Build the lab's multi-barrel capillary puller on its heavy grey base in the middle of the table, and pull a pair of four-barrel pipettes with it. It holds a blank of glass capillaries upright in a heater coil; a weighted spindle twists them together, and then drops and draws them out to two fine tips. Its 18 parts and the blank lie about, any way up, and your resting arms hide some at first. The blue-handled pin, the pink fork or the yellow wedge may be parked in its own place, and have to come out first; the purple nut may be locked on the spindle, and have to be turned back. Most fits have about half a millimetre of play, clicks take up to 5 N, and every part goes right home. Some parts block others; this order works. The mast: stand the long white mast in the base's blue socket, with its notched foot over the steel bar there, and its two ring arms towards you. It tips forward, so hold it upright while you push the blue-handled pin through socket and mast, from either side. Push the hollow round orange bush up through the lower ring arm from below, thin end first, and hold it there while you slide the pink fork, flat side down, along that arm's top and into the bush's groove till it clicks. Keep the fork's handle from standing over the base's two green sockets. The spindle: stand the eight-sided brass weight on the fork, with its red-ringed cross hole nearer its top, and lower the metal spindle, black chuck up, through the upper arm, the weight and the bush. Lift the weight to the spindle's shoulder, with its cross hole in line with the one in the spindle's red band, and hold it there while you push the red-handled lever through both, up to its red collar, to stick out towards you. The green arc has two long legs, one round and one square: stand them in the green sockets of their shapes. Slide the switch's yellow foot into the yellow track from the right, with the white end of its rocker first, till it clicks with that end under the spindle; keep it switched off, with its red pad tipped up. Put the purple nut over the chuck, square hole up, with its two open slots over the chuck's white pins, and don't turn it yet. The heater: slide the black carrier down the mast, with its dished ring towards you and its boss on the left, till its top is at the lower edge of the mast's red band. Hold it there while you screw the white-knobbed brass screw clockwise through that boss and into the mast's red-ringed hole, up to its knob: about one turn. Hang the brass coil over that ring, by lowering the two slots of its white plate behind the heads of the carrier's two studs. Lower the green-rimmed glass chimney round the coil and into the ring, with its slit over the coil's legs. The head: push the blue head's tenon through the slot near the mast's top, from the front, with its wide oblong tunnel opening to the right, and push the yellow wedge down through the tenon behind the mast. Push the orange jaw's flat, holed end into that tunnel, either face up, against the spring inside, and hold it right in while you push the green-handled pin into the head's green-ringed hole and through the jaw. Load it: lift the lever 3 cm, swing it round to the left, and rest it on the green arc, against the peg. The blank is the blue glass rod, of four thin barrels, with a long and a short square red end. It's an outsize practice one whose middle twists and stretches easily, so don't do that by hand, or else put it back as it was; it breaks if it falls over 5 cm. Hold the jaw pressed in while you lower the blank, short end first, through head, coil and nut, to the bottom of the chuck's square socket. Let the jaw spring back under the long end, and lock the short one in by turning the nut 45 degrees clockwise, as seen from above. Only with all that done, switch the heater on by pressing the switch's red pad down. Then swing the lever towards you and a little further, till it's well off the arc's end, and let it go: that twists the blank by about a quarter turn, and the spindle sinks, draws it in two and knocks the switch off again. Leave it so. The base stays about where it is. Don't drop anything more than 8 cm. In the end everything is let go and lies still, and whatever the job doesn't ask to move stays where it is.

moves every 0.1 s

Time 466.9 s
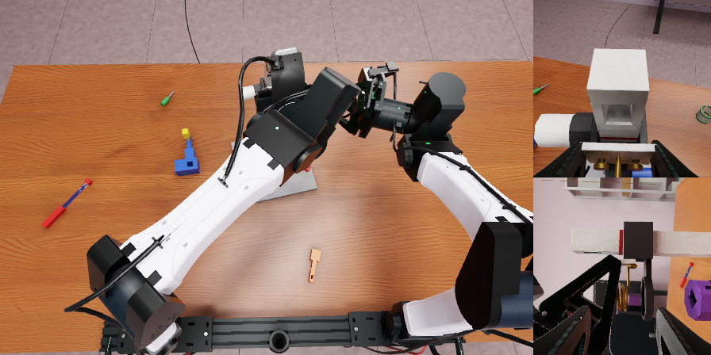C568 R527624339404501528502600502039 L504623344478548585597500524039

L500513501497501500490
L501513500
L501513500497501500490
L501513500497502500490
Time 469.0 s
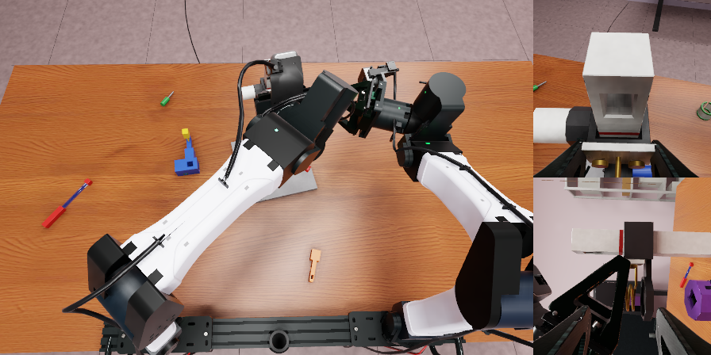C568 R527624339404501528502600502039 L504625344479549585597500524039

hold
hold
R501502511502504498534 L494493502503497500490
R501505522504507496535 L488486505505495500490
R502510541508513492516 L490487504505496500532
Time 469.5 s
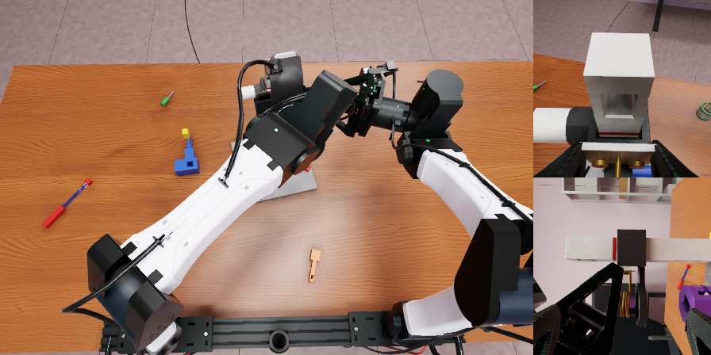C568 R528626343405503530504600500073 L504625344479549585597500524041

R503514556512519489500 L491488503505496500532
R506523570516524481500 L493476493506496499526
R507532578517526475500 L495464483507496497500
R510541581519526467500 L499463479506499494500
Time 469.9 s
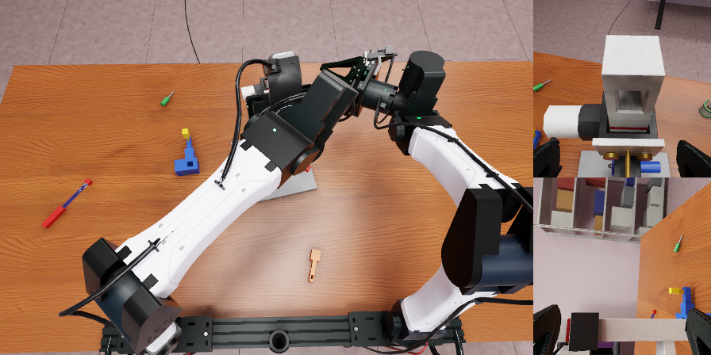C568 R529636363415516550522597505073 L503622342479549584597500524070

R515547580519526460500 L504466479504503491500
R520554573517523453500 L503475485501508488500
R524557566516520449500 L504481491498513485500
R528557556513515445500 L506475490499520481500
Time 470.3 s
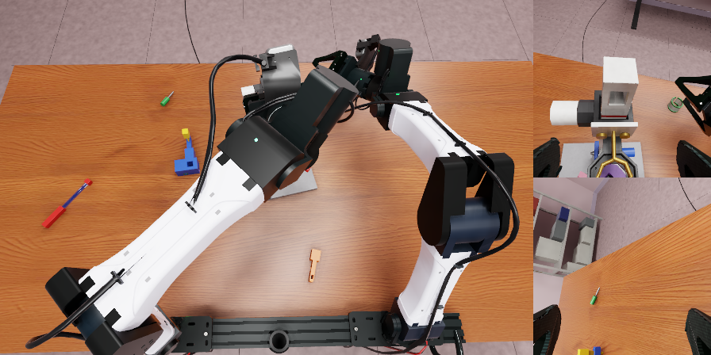C568 R534656385440543568562578506073 L505613336495551586598485514070

R531558547509512443500 L505471489499524480500
R531553536506507443500 L501466486502528481500
R531549529503503444500 L500462483505531481500
R528541521501501450500 L487491493503525487500
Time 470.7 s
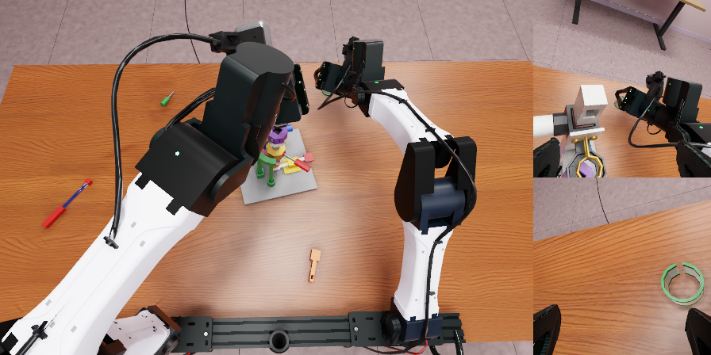C568 R543676395474566570594535502073 L503598332529543586591460489070

R525535517500499456500 L476519504500519493500
R518529514500499469500 L466550512495513498500
R511525514501499479500 L462564515493510500500
R505516509500500488500 L459560509496509499500
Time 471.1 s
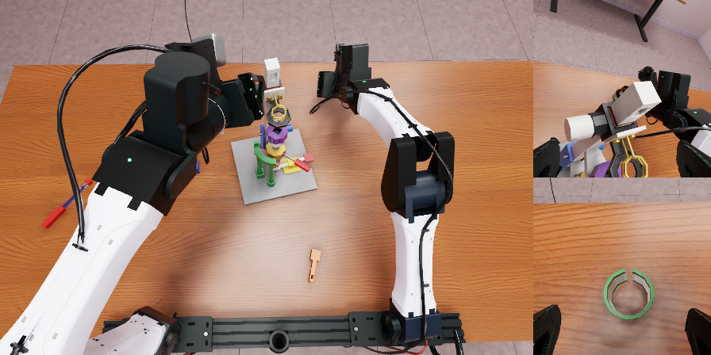C568 R549686399493572569600506504073 L489611337539544581587453483070

R501508505500500493500 L457551503499509498500
R498500503501500496500 L455531493511513499500
R496498503 L454515486521516501500
R496499502 L456505471531520507500
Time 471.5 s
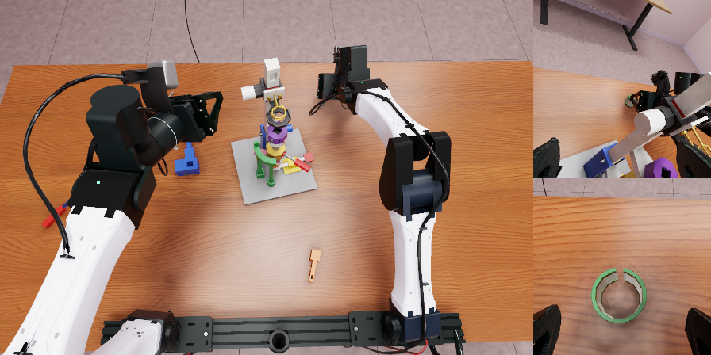C568 R550688400495572569600503504073 L470619337546530584584454470070

R495499502 L460502460537522512500
R495499502 L471507453535522517500
R495499502 L481513451531520519500
R495499502 L492516458524517518500
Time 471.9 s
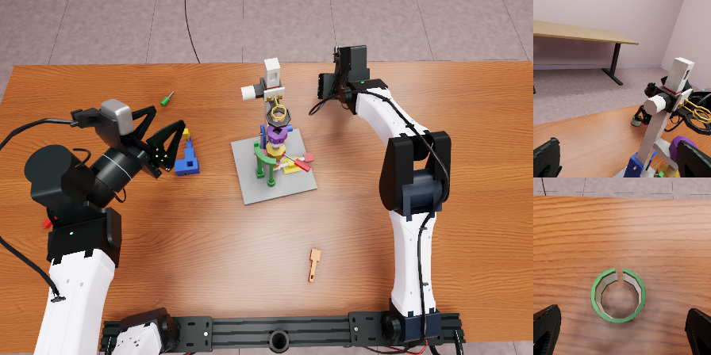C568 R550688400496572569600502504073 L457617325557504582581483444070

R495499502 L496516465518513515500
R495499502 L500514478510509510500
R497501501 L501511488505505506500
R499502500 L500509496503502504500
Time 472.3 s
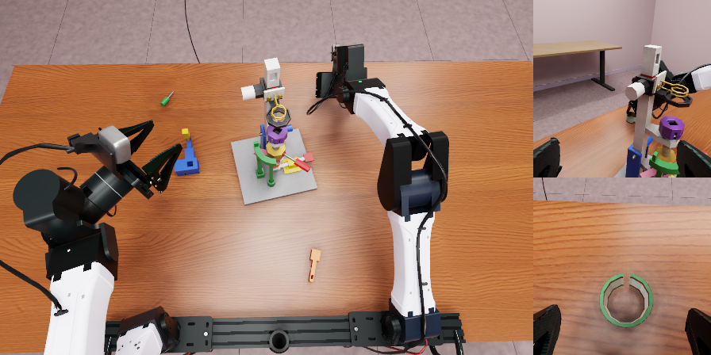C568 R548687400496572570600501504073 L458618318565500576576497435070

R501503500 L498509499
R501503500 L496509500
R500503500 L496510500
R500503500 L495510501
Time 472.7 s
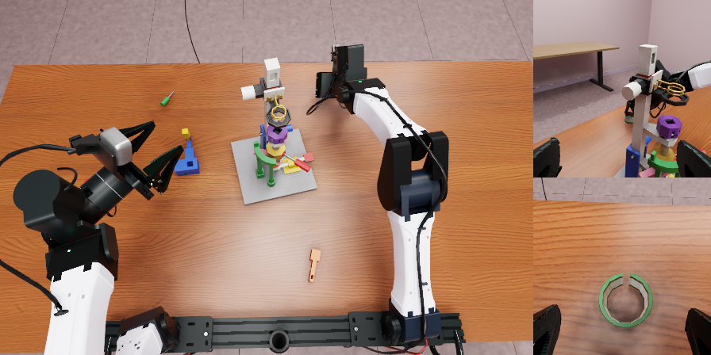C568 R549687400496572570600501504073 L458618317566500575575498434070

R500502500 L495509501
R501502500 L495509501
L495509501
R500502500 L495509501
L495509501
L495509501
L495509501
L495507501
L496504502
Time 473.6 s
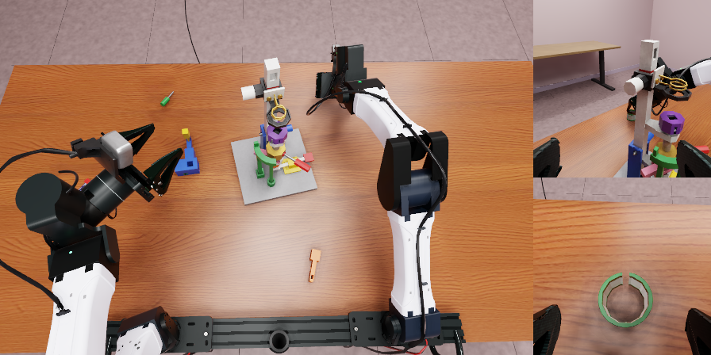C568 R549687400496572570600501504073 L457620317565500576576499435070

L498502502
L498502502
L498502502
L498502502
L498502502
L498502502
L498502502
L499502501
L499502501
L499502501
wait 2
R500508506
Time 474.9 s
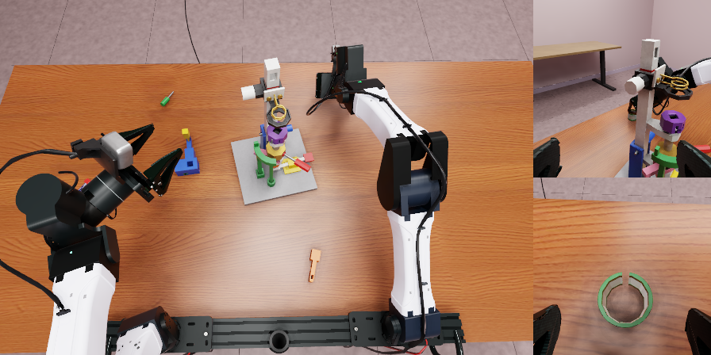C568 R549687401496571570600501504073 L457620317565500576576500435070

R499516512501501500500
R499525513
R500529513500502500500
R500517509
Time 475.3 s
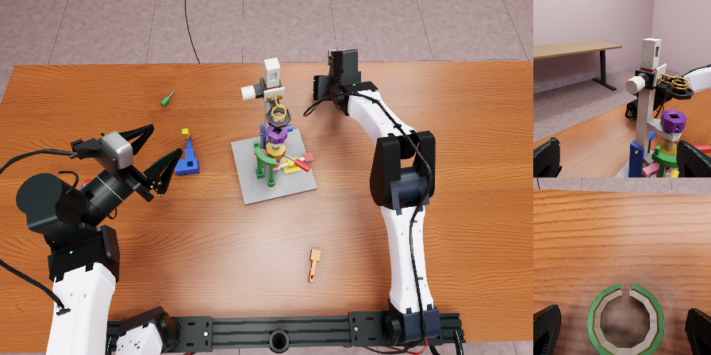C568 R548696404497572569600500503073 L457620317565500576576500435070

R500504506
R499494504
R499491504503501501500
R499494503
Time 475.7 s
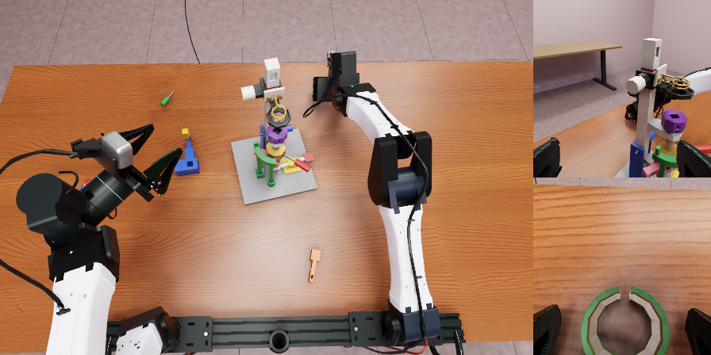C568 R548697405498572569600500503073 L457620317565500576576500435070

R499495502
R499495502
R499495502
R499495502
R499495502
R500496501
R500496501
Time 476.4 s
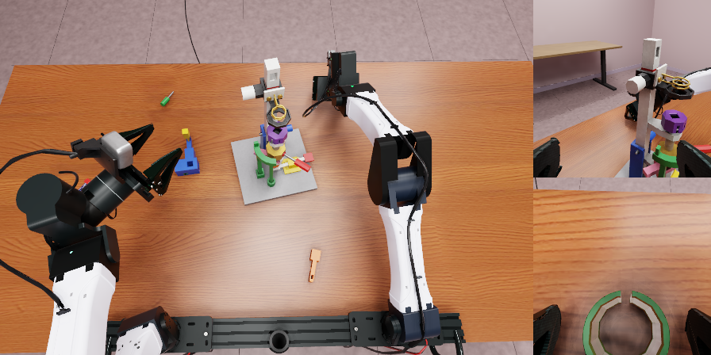C568 R548697405498571570600501502073 L457620317565500576576500435070

R500497500
R500497500
R500497500
R500497500
R500497500
R500497500
R500497500
R500498500
hold
R500498500
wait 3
R500498500500500500495
R500498500500500500495
R500498500500500500490
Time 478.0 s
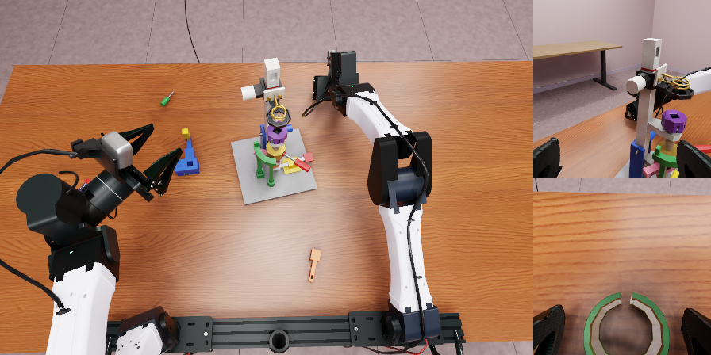C568 R548697405498571570600501502067 L457620317565500576576500435070

R500498500500500500490
R500498500500500500490
R500498500500500500490
R500498500500500500490
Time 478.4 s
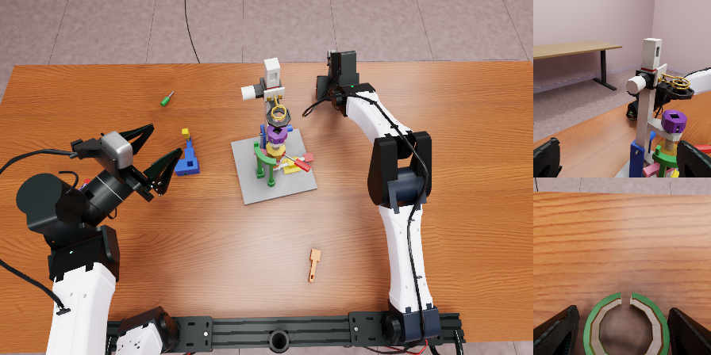C568 R548697405498571570600501502051 L457620317565500576576500435070

R500498500500499500490
R500498500500500500490
R500498500500500500490
R500498500500500500490
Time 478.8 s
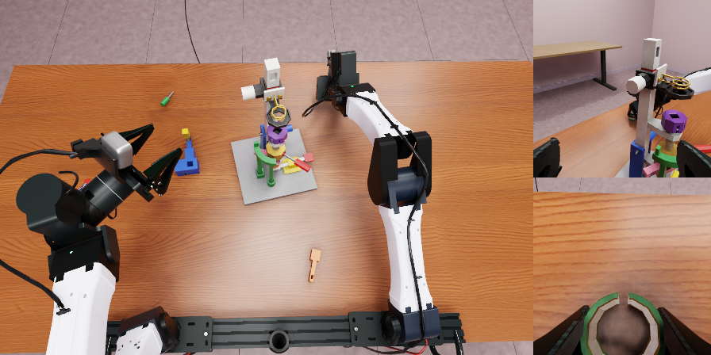C568 R548697405498571570600501502038 L457620317565500576576500435070

R500498500500499500490
R500498500500499500495
R500498500500499500495
R500498500500499500495
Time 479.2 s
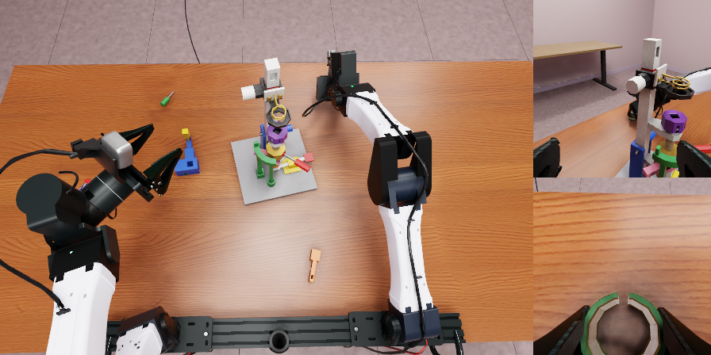C568 R548697405498571570600501502038 L457620317565500576576500435070

R500498500500500500505
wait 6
R500488500
R500476500
R498460499
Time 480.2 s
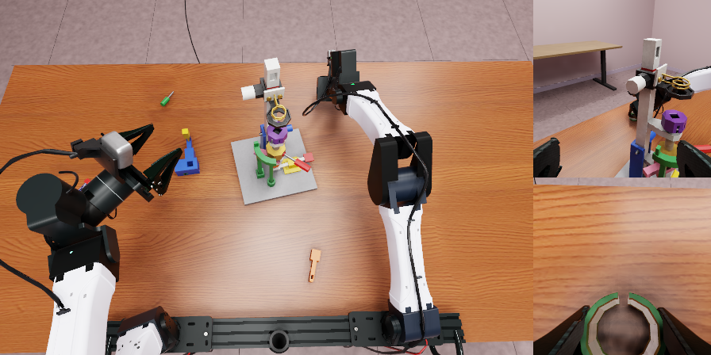C568 R548696404498574567600500502038 L457620317565500576576500435070

R495444499
R487426494504499501500
R481417488504500501500
R476411478503500500500
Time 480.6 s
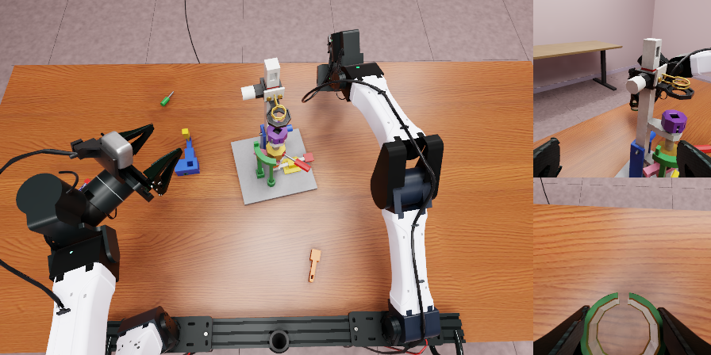C568 R545678399498576565600500504038 L457620317565500576576500435070

R475411471503501500500
R478413464502501500500
R482415459502502500500
R484421458503501500500
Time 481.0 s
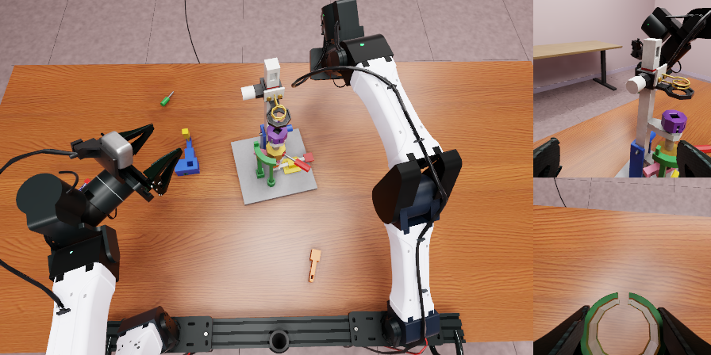C568 R536652385498578562600498506038 L457620317565500576576500435070

R484426459505500500500
R483436461505498501500
R483445464505497501500
R486454467505496501500
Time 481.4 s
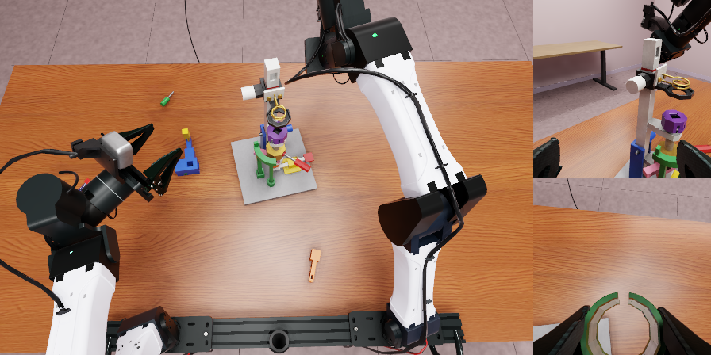C568 R530632371495576565599499510038 L457620317565500576576500435070

R488460469504496501500
R491464466503496501500
R491468465502496501500
R491468460502495501500
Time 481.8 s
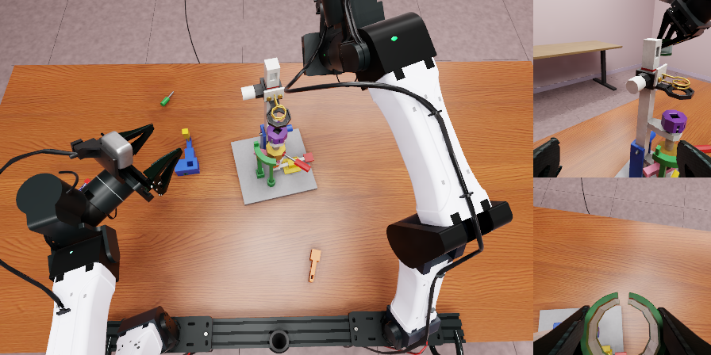C568 R526617360489573568599500516038 L457620317565500576576500435070

R491469456502495500500
R491473453501494500500
R491477453500495500500
R482496465499497500500
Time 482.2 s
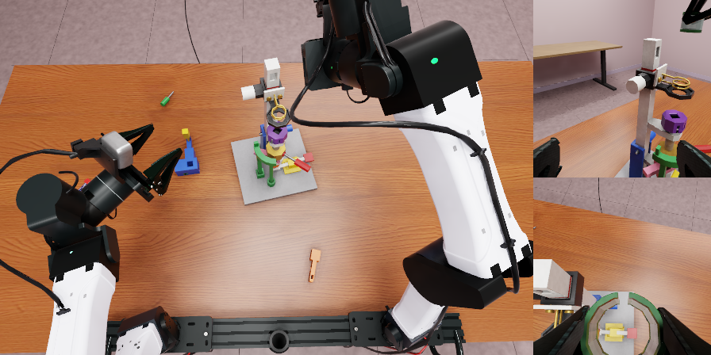C568 R522604343483570570597501523038 L457620317565500576576500435070

R471512476
R465527487496502499500
R464533494495504498500
R474532499497505498500
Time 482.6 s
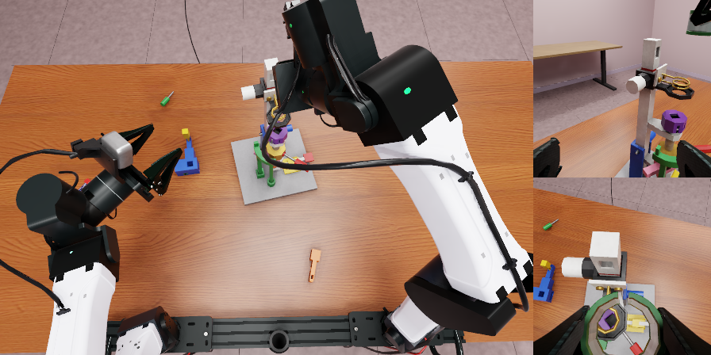C568 R510605335479569569596502527038 L457620317565500576576500435070

R480536504497505498500
R491540506496505497500
R497536505497504497500
R502531503498503498500
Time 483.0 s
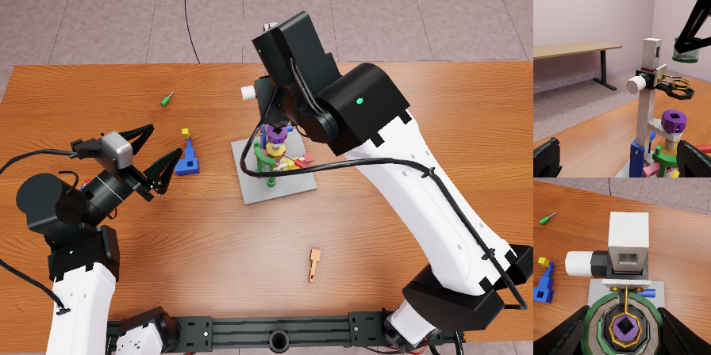C568 R505616337482571568597502524038 L457620317565500576576500435070

R503526501499503498500
R503517499
R503512500
R502509500
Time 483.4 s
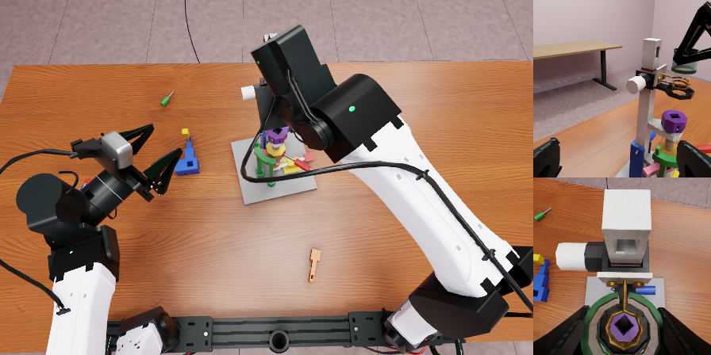C568 R506619337483572568597501523038 L457620317565500576576500435070

R502508501
R502508501
R502508501
R502508501
R502508501
R502508501
R502508501
R502507500
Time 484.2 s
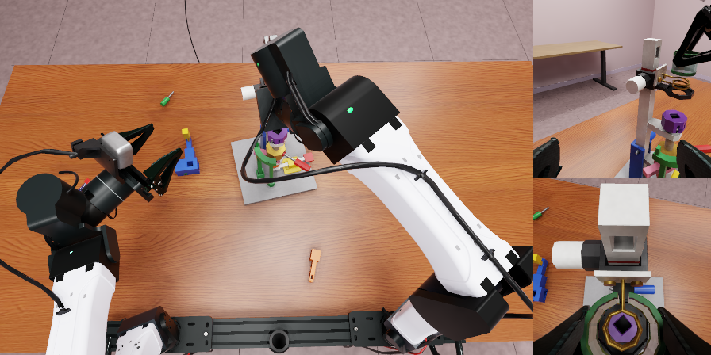C568 R506620337484572568597500522038 L457620317565500576576500435070

R501504500
hold
hold
hold
R499502500
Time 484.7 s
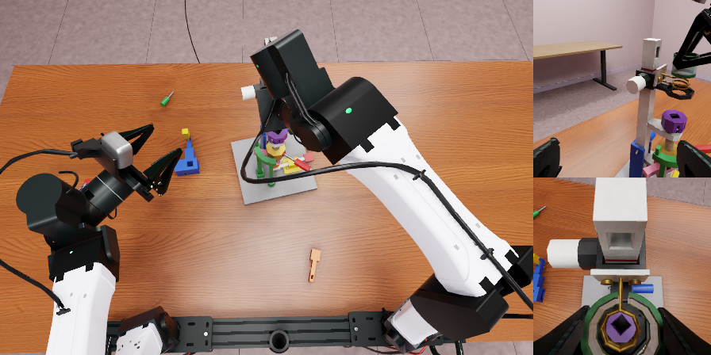C568 R506621337485572568598500522038 L457620317565500576576500435070

R498504500501500501500
R498505500
R499505499
R500503499
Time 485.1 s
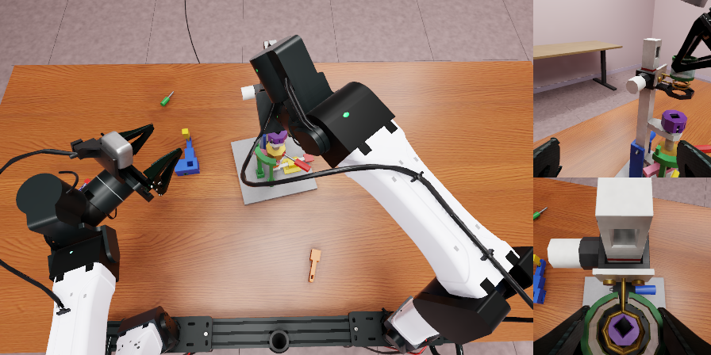C568 R506622337484571568598501522038 L457620317565500576576500435070

hold
hold
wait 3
R500503501
R499504501501500500500
